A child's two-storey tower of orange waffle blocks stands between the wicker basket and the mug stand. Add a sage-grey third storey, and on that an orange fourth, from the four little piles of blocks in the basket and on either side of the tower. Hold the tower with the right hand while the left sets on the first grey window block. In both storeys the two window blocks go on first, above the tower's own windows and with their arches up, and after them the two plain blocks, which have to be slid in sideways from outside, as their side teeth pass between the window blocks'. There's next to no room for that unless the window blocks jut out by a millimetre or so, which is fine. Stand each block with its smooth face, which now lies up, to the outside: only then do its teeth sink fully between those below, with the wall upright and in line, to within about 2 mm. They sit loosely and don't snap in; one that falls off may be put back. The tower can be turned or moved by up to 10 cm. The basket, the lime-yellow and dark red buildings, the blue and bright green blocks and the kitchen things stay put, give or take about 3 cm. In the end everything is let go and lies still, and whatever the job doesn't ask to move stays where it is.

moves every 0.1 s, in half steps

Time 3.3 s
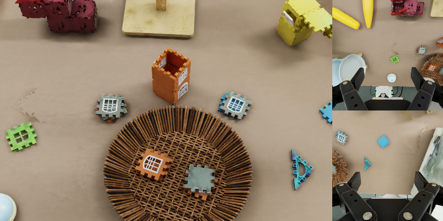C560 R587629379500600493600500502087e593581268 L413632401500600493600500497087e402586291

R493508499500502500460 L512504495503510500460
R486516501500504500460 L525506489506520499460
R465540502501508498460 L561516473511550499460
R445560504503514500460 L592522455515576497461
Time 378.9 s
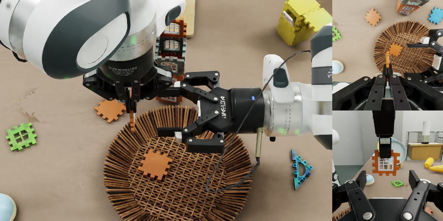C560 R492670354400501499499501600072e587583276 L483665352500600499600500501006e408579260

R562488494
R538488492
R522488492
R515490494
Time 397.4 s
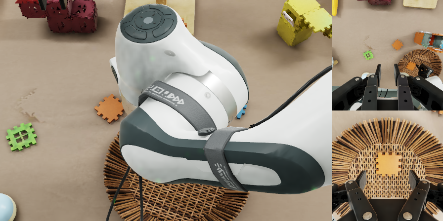C560 R491700349500600499534501594072e576587280 L453641383500600500600500501028e406581273

R500552500
R497560500
R494564501
R493556499
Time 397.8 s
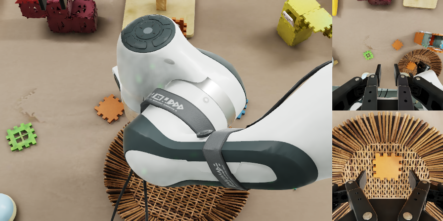C560 R492707349502600498534502594072e575588284 L453641383500600500600500501028e406581273

R491548498
R491536498505500504500
R491526498505500504500
R493516496505500504500
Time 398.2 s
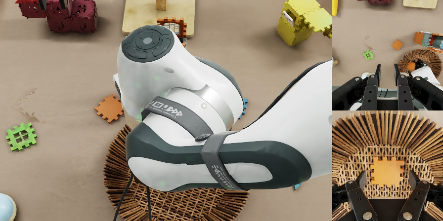C560 R491712349502600497534502594072e574590287 L453641383500600500600500501028e406581273

R494510498505500504500
R494506498506500505500
R494506498506500505500
R494506498505500504500
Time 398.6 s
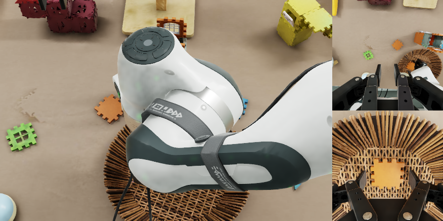C560 R491712349501600498534501594072e574590287 L453641383500600500600500501028e406581273

R498504496
R501502498503500503460
R503498500502500501460
R504496501503500500460
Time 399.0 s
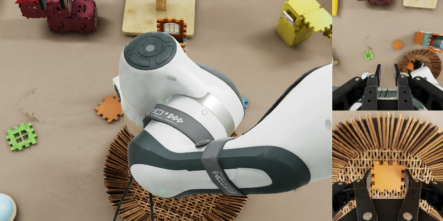C560 R490713349499600500534500594055e574590287 L453641383500600500600500501028e406581273

R505496497501500498460
R502500494500500500460
R503498497500500500460
R501498498500500500460
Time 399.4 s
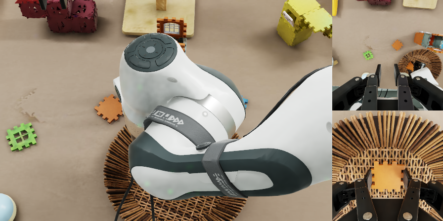C560 R491713349500600500533500594054e574590286 L453641384500600500600500501028e406581273

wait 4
R500488500
R500478500
R500448500 L508500491
R500422497497500503490 L514500483
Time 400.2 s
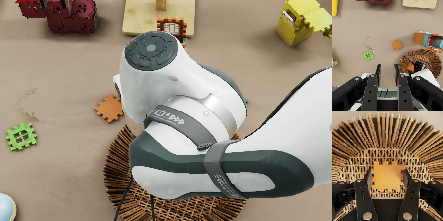C560 R490710349499600502534499594054e575588283 L454641384500600500600500501028e407581273

R497396497496496520490 L536500460
R495378496495490535490 L553500440
R496388499498482556490 L571500411
R506422499502484548490 L551502423500494503500
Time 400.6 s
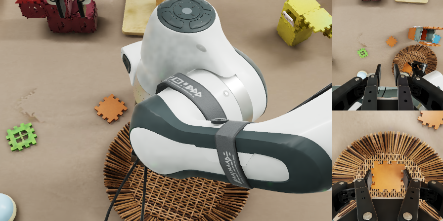C560 R487694350480598499531508595054e578584274 L463641378501600500600499498028e407581272

R506444499506482555490 L554502410500494503500
R506466499507484542490 L529502433500492503500
R497468500508482553490 L543504421500492503500
R497474503510486547490 L528504438500492503500
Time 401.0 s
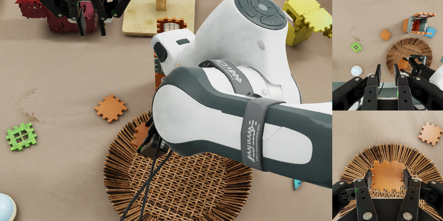C560 R487687349456590498523513597054e581582264 L471641369501600499600499498028e407580267

R495468506510484560490 L545506421500492503500
R496472507510488550490 L530506439502492504500
R492464509513486563490 L538506430502492504500
R491468505512488551490 L521504447502492504500
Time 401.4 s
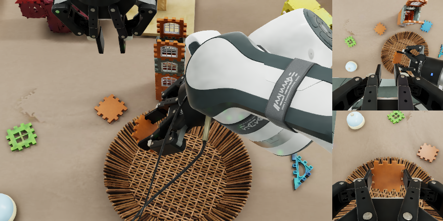C560 R487683351433574500515514598054e582581261 L478641361501600499600499498028e408580264

R485454503515484570490 L530504439500492503500
R479442503519482583490 L525506445502492501500
R476430506524482603490 L524510447502492501500
R480430515526486603490 L511526459503492503500
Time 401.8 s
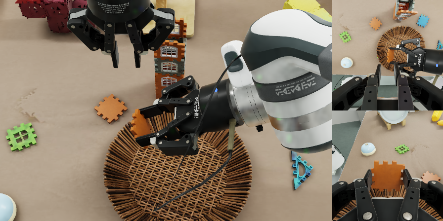C560 R484676350409542499504511599054e584581263 L483641355501600499600499498028e408580262

R484436523527492598490 L499542473503492503500
R485454524521496578490 L494566485503492503500
R484466523517498558490 L492586488503492503500
R486476520512500539490 L495586488503492503500
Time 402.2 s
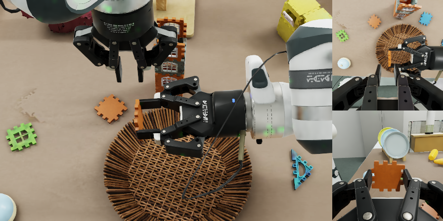C560 R484671351400509499499503600054e585583272 L483649354500600499600500498028e408580262

R487478518508500525490 L495578488504494501500
R489478517507500516490 L495554488504494501500
R490478518505500512490 L496534489503494500500
R492478519505500512490 L496516489503494500500
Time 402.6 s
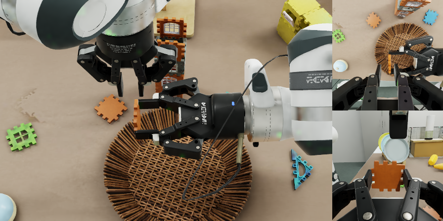C560 R483671351400504499499502600054e585583275 L483657354500600498600500498028e408580262

R493480518505500512490 L496508489504494501500
R494486516505500509490 L495506491504494501500
R495494512502500507490 L495506491504494501500
R495500506 L495506491504494501500
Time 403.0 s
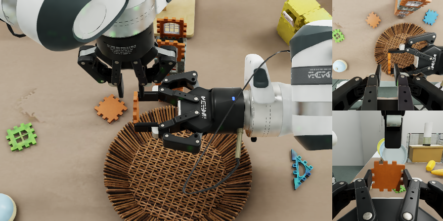C560 R483668353400500499499500600054e585584277 L483657354500600499600500499028e408580261

R496502502 L495504491504494501500
R496502499 L495502493
L495500496
L496498499
